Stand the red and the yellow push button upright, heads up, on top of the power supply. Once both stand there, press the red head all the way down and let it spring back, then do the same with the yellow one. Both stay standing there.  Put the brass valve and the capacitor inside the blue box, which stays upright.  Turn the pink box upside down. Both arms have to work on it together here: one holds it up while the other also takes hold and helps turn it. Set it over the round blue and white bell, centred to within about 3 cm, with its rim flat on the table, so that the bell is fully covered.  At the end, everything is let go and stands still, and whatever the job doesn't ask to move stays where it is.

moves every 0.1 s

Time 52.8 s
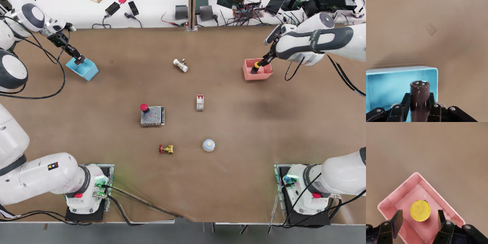C571 R598711408474594522564500577054e634582301 L342712414529594480578465448029e349607319

R501501496
R501501497
hold
hold
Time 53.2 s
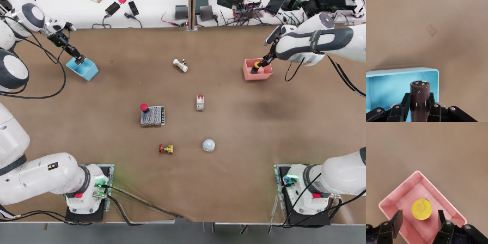C571 R598711407474594522564500577054e634582300 L342712415530593480577464448029e349608319

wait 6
R499504501 L500505496
R498507502 L499511494500500501490
R497515503 L500522492
R495522505 L501531491
R493528508500501501500 L501538493
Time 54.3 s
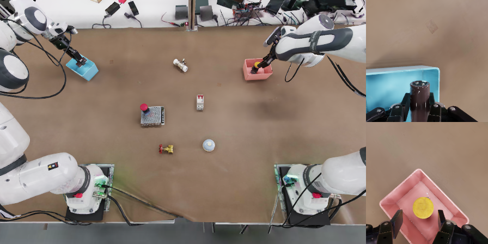C571 R598713406474594521564501577054e634582301 L343716412530593479577464448029e349608319

R492532511 L502541495
R491530513 L502541496
R490525514 L502541497
R491517515 L502533498
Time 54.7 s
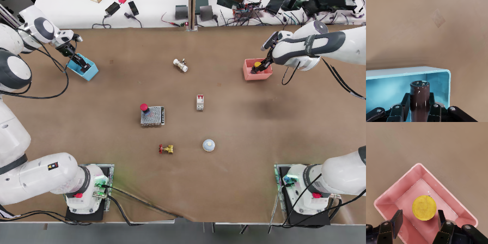C571 R598719405474594520565502576054e634585304 L343727410530593479578464448029e349611321

R492511516 L502527499
R493508515 L501517501
R493507515 L501509502503500502490
R493508514 L500505502503500502490
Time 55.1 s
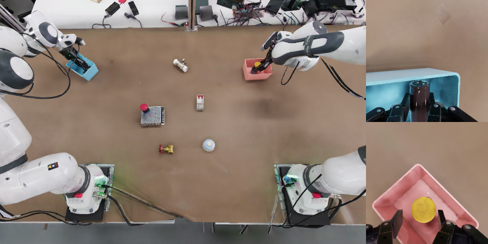C571 R598720406474594520565502576054e634585305 L344732410529593479578464448029e348613322

R493508513 L500504502
R494508512 L500503500
R496507509 L500503500
R499505505 L500502499
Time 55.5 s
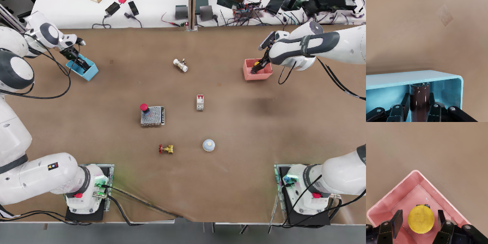C571 R596722409473594522565501576054e633587307 L344733411529594481578465448029e349613322

R501501502
R502498500 L500498498
R502497499 L500497498
R501497498 L500497499
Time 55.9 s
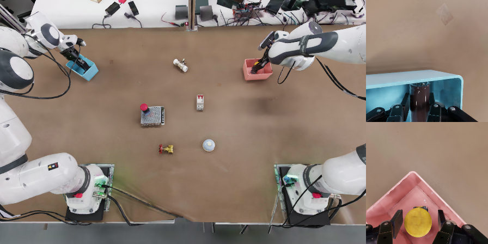C571 R596722410473594522565501576054e633588308 L344733410528594481578466448029e349612321

R501497497
R501497497
R501497497
R501497497
R501497497
R501498497
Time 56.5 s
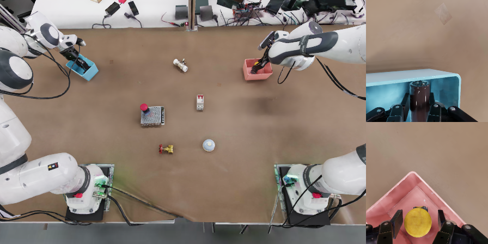C571 R596722410473594522565501576054e633588308 L344733410528594481578466448029e349611321

R501498497
R501499496
R501500496
R501500496
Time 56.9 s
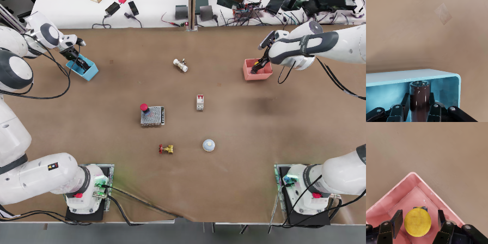C571 R596722410473594522565500576054e633588308 L344733410528594481578466448029e349611321

R501500496
R501500497
hold
hold
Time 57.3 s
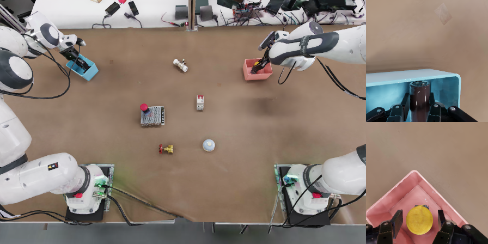C571 R596722409474594522565500576054e633588308 L344733410528594481578466448029e349611321

hold
hold
hold
R500500500500501500460
R500500500500501500460
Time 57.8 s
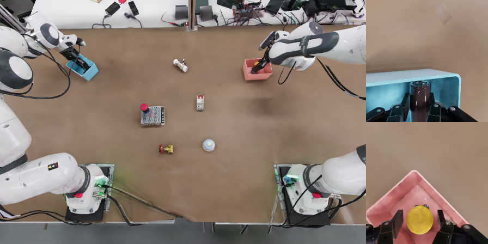C571 R596722409474594522565501576045e633588308 L344733410528594481578466448029e349611321

R500500500500500500460
R500500500500500500463
R500500500500500500463
R500500500500500500463
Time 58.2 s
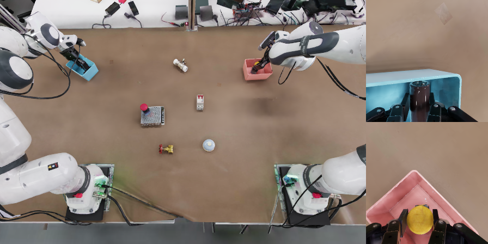C571 R596721409474594522565501576038e633587307 L344733410528594481578466448029e349611321

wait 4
R500494500
R500488500
R500470500
R500454500
R496440498
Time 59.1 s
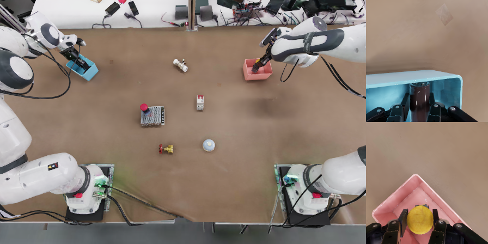C571 R596714409473594522565501576038e633584303 L344733411528594481578466448029e349612321

R492433496
R480441488
R467453482
R448472471
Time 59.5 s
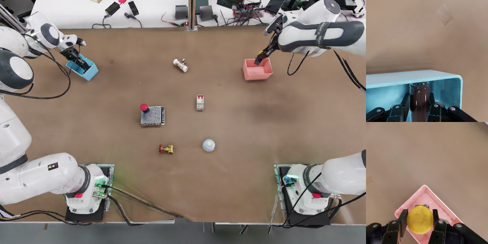C571 R591696406474594522566501575038e631577293 L344733411528594481578466448029e349612321

R433486464
R424494460
R420497460
R420496462503499500490
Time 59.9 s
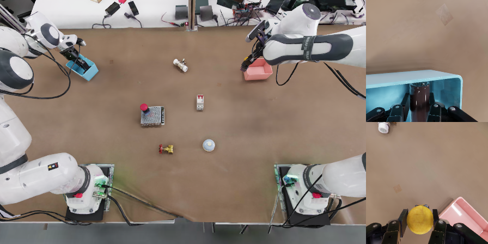C571 R568694393475595520565502576038e625575287 L344733411528594481578466448029e349612321

R421496464503499501490
R421495465503499501490
R422495465503499501490
R421494466503500502490
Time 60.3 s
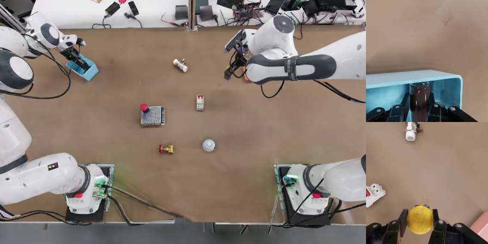C571 R545693380476595520564500577038e620574284 L344733411528594481578466448029e349612321

R419494466502500502490
R416495467502499503490
R414495469501499503490
R411497471501499503490
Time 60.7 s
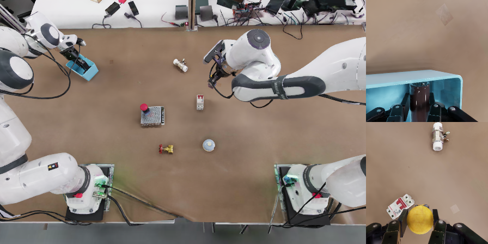C571 R523691366476594522564498577038e614575282 L344733411528594481578466448029e349612321

R409501473
R409503473
R408505474
R407505474
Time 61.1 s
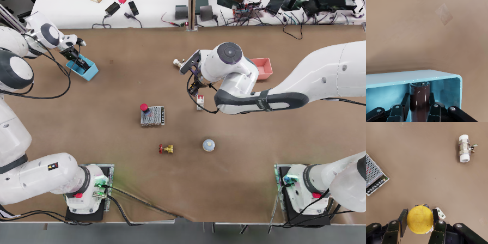C571 R500689354475594523564498577038e606578283 L344733410528594481578466448029e349612321

R406505474
R405505473
R404505472
R407511473499499501490
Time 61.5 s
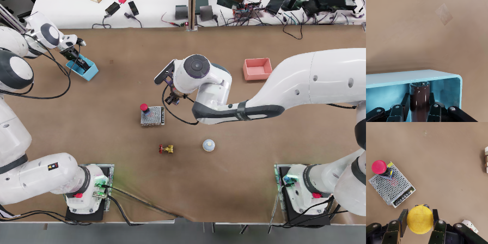C571 R476688342475594523564498577038e594584284 L344733410528594481578466448029e349612321

R409516474
R422528480
R433537486
R448545494
